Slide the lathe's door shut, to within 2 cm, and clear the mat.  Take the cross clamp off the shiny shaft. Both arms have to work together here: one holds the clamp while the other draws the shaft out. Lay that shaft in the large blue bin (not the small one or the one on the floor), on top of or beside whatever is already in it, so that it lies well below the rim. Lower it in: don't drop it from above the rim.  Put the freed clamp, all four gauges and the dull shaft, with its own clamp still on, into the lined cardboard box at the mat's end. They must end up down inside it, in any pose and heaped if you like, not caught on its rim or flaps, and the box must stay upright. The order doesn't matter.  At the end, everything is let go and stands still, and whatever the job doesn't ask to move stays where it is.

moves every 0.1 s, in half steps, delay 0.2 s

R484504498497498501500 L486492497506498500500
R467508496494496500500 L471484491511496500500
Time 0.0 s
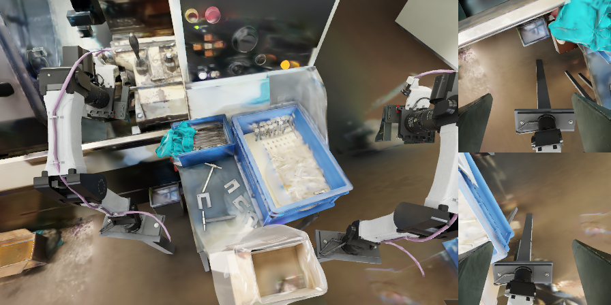C561 R630658350504588548600500492087 L409659371505590544600498493087

R429518490485492501500 L441464481526492499500
R401526485478490500500 L421442472539492498500
R378532483476490501500 L413426464548494499500
R369536484475494499500 L419424466549500500500
R361538483477498500500 L422432474549504502495
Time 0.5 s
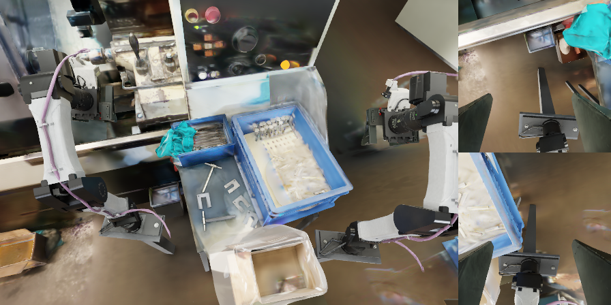C561 R614661348497592540600501503087 L394654367498583556600499505087

R359538482482502497500 L426434482549506502495
R358532479492508499494 L424428486552506505500
R357528477498512499494 L421422489555506506500
R357522477509516499495 L410414495560506510500
R353520480517518500500 L401408500562506511500
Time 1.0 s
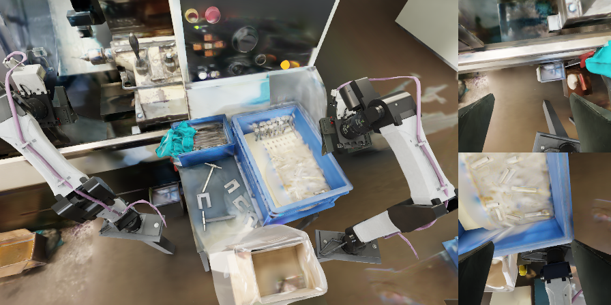C561 R582667342494596528599502514082 L371644360489563577599497516082

R353514482525522503500 L407414509560506510495
R352510484529524503500 L416420513555506508495
R351504487533526504500 L439432513548506504500
R347498490538526506500 L449454510540506496500
R347502492539524509495 L453470510532504489500
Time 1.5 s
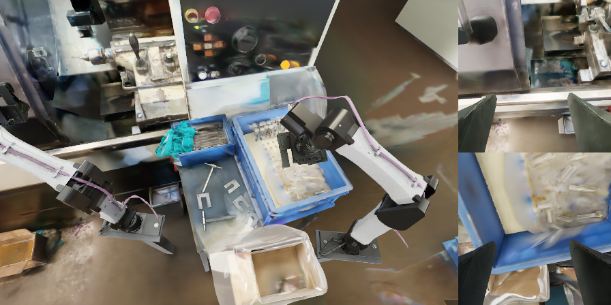C561 R550673334496593537599499513081 L346628360478528593598505521078

R348508493539522509495 L456474509528502487500
R357528494538518506500 L456476513528500487500
R358542495538514506500 L456478515526500489500
R368564496536508506500 L452484529523498485500
R376578499536502506500 L445486543521498485500
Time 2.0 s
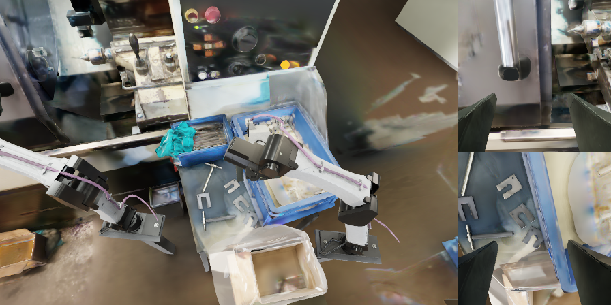C561 R517679328496583555600499508077 L332621363476507597597506523078

R387592504536498507500 L452494563515498484500
R398600503535494505500 L463498578508498486500
R416614502530492499500 L473484582507496494500
R421630499529490492500 L478464579507494505500
R434622498526488489500 L480458567506494507500
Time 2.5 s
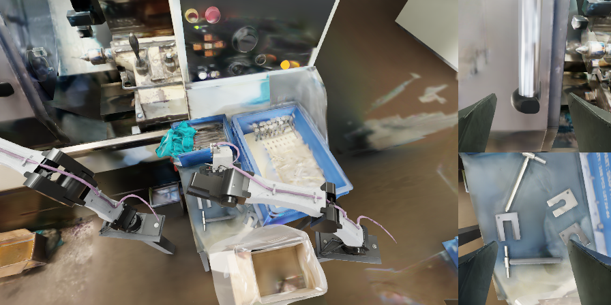C561 R491699326486571569599507512077 L323624376478502597597495523078

R447608499526488489500 L480462559506494507500
R468572500521492491500 L482470542504494506500
R483544504517496489500 L486474531503494503500
R495522507512498492500 L494472517503496503500
R493510506510500495500 L497470507504496506500
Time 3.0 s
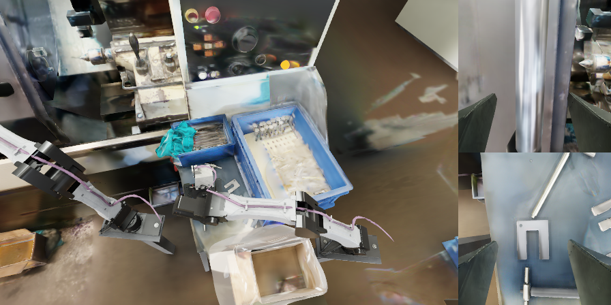C561 R480718325483564575598504519077 L319623389476502597597496524078

R492500505509500499500 L501468503504498506500
R492498505508500501500 L504470501504498506500
R490498503508500501500 L504470501504500506500
R492498503508500501500 L504472501504500506500
R493500502507500498500 L504478501
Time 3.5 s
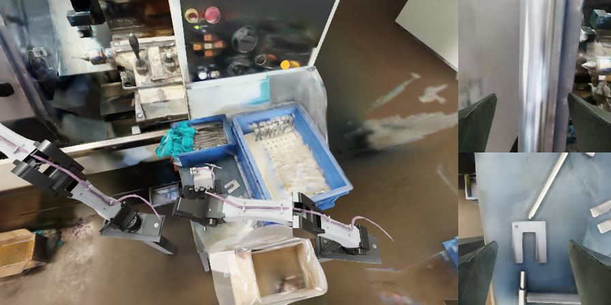C561 R480719326484563576598502519077 L318622389475501597597496525078

R494500500 L501490503
L499494502
L499496502
hold
hold
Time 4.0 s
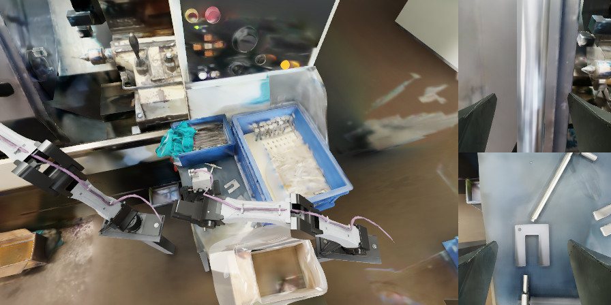C561 R478720326484560578598501520077 L319619389475499597597498525078

hold
hold
R501516498494498500500 L500500500500500500460
R500530496490498498500 L500500500500500500460
R498556493484498496500 L500500500500500500460
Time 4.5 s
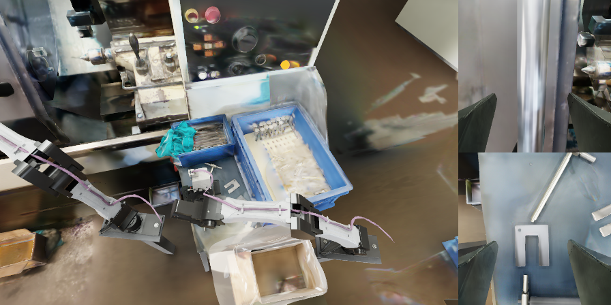C561 R479719326484560578598501520077 L319619390475499597597497525059

R497580490478498496500 L500500500500500500461
R497582492480498497500 L500500500500500500470
R496566494485498501500 L498500499500498500474
R500544500490500503500 L500500500500498500474
R509538504492502499500 L498500499500498500474
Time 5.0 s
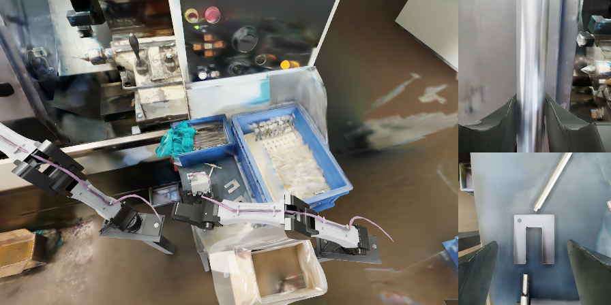C561 R477730323483566573597501522077 L319619390475499597597498525026

R513532505493502495500
R512528507494502498500
R512526507494502498500
R512524507495502496500
R512520507495502496500
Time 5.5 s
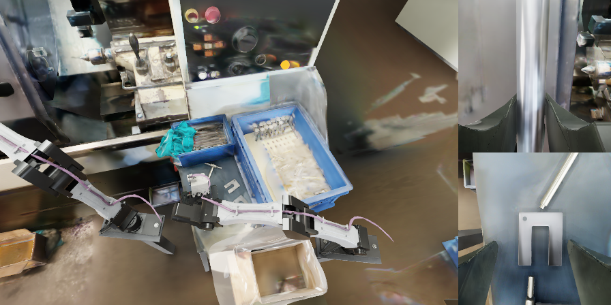C561 R476732323482567572597502523077 L319619390475499597597498525026

R510520506
R511518504
R510516502
R504510500
R505510498
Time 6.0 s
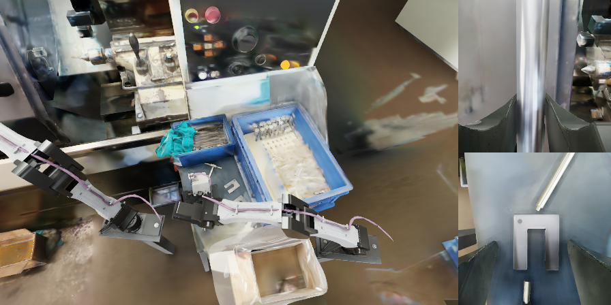C561 R477733324483568571598501522077 L319619390475499597597498525026

R505510498
R505510498
R505510498
R505510498
R505510498
R505510498
R505510498
R505510498
R505510498498500499460
R505510498498500499460
R504510495496500499460
R505510493494500498460
R502510494494500498460
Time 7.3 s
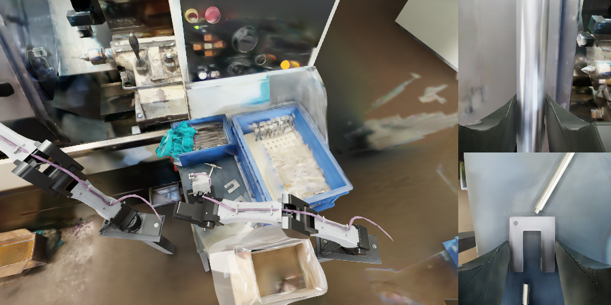C561 R477733325483567573598501521050 L319619390475499597597498525026

R502510494494500498460
R500490494 L512502502
R502472494 L524502505501500498490
R506440479494490500490 L547504512501502496490
R510408463493482502490 L573504517500508494490
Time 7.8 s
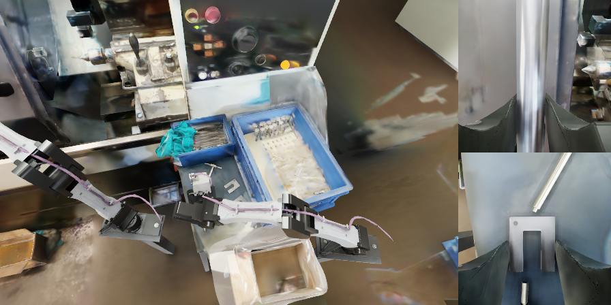C561 R479733324485569571598500520050 L319619390473498596596500527026

R525384430489466500490 L610506527500514489490
R531364409488454504490 L643508534502522484490
R532342384486442508490 L677510542503532480490
R532330373487436510490 L698510549503538475490
R543338373490432509490 L710512551502542473490
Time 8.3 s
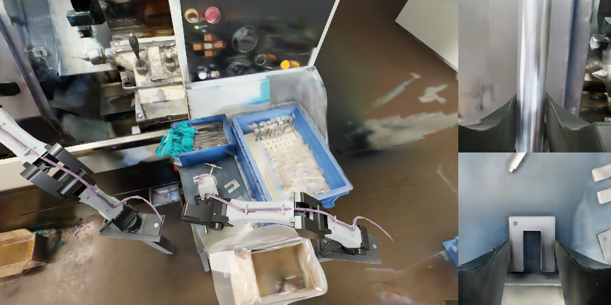C561 R490726311481579558593494537050 L327619392463496593593504537027

R554352377493430508490 L710512551503544471490
R569364383497428507490 L706512550504546472490
R578370387501426509490 L700512549504546472490
R589374393506426513490 L692512546505542470490
R593378397508424518490 L687510544505540470490
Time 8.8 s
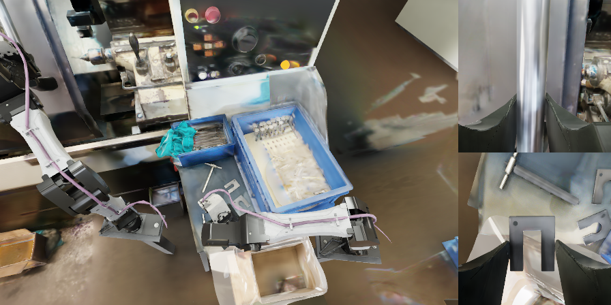C561 R504706286462585536568500573050 L357621400470498595595502530026

R601402406508424518490 L683512543504538472490
R605424412508424518490 L681510542504538472490
R600472429505430515490 L679512541504536472490
R596510441503436510490 L679512541504536472490
R578544464503450503490 L679512541504536472490
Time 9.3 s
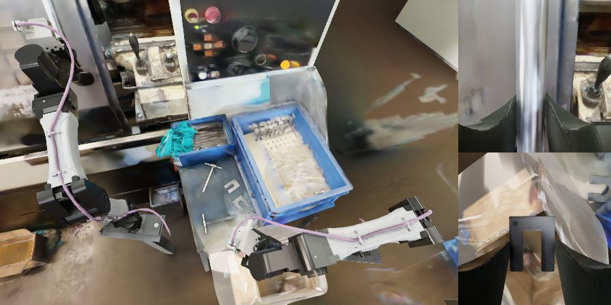C561 R528696266448584513526502596050 L385622407477498597597498523026

R563560475502460501490 L679512541504538472490
R548564486502468501490 L679512541504538472490
R542564491502472501490 L680512544502538473490
R535564492501474503490 L675512542502536473490
R533566491501474503490 L669510540500536472490
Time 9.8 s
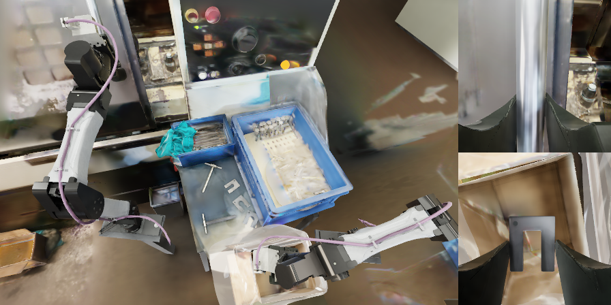C561 R546719262456590500502501600050 L414623415482496598598493517026

R531568491502476501490 L653510536501534475490
R531570491503476499490 L635508533500532477490
R525574490503478499490 L612508526500530478490
R520578493503478499490 L593506521498526482490
R502562494503482503490 L573506515498522484490
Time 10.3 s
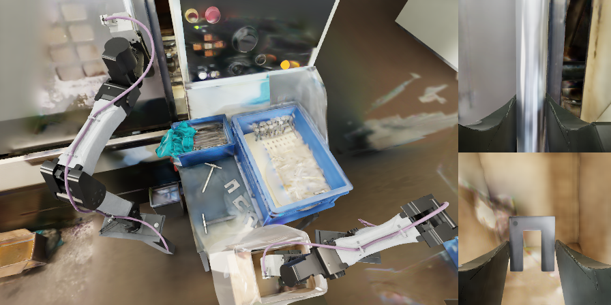C561 R556737262462593495492502600050 L433624420489496599599489511026

R489546496502486505490 L561504513499520485490
R477524493503490510490 L550504511499520487490
R472512494502492511490 L544504508499520487490
R470498495501494513490 L544504508499520487490
R472488496501494513490 L544504508499520487490
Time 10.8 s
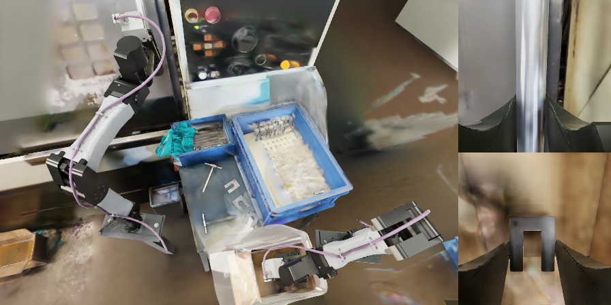C561 R559751262467594493486502599050 L438624421490496599599488509026

R470482495501496513490 L544504508499520487490
R468482494501496513490 L544504508499520487490
R468482494501496513490 L540504507499518487490
R468480494501496513490 L538504508501518487490
R470482495502496511490 L534504507501518487490
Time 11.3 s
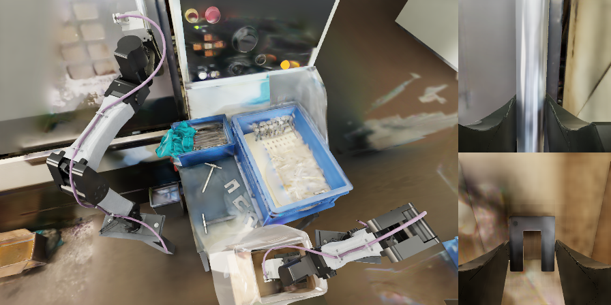C561 R559752262467594493486502599050 L439624421491497600599487509026

R472482494500498511490 L530504505500516489490
R472482494500498511490 L525502503501514492490
R476484495500500511490 L518502503500510496490
R482490495500500506490 L513502501499508497490
R493496497 L513502501499508497490
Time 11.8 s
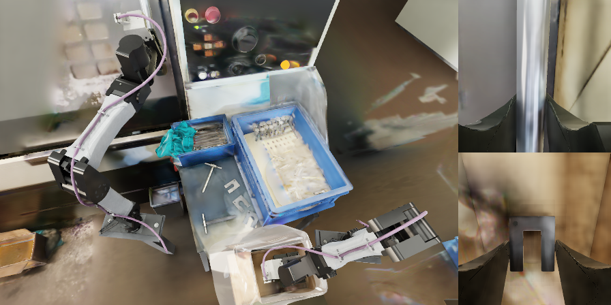C561 R557750262463593492484502599050 L441625422495497600598483505026

L513502501501508498490
L513502501501508498490
L513502501501508498490
L513502501501508498490
L513502501501508498490
L513502501499508497490
L513502501501508498490
L513502501501508498490
R502500501500500500514 L513502501501508498529
R502502501500500500513 L513502501501508498529
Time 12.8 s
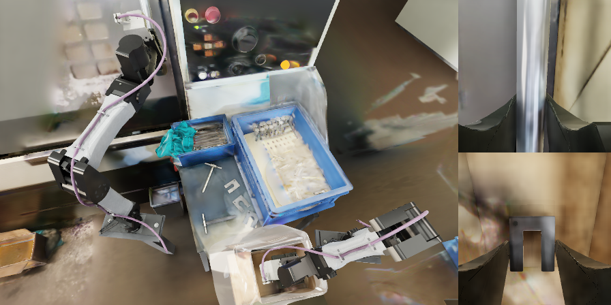C561 R555750261461592492484501599050 L441625422495497600598483505026

R502500501500500500512 L511502500499506502524
L485500499499496515500
L484500498500496517500
L484500498500496517500
L485500499500496517500
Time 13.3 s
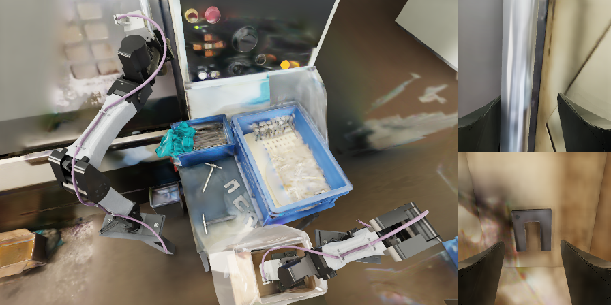C561 R555750261461592492484501599062 L445625422499497600597475500055

R500482500 L479500483499496515500
R496464500 L472500468500496511500
R480422497499500508500 L467500436501494509500
R465390491497498514500 L464492409502494505500
R455362489495498518500 L464486383500494504500
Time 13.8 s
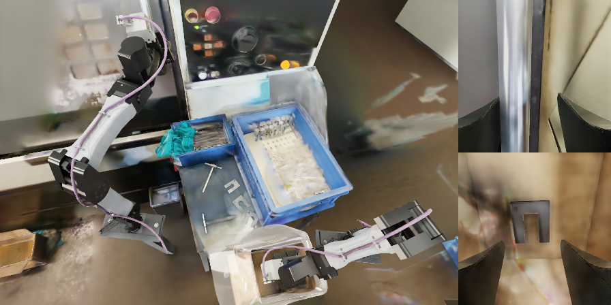C561 R557745262464593493484501599062 L445628420502499600598480498055

R452350490495498518500 L469490370498496506500
R453340495497498518500 L473510370489504506500
R453336495497498518500 L470526377479510509500
R448344508497496514500 L475540394470516510500
R443356521498496510500 L487544407468526511500
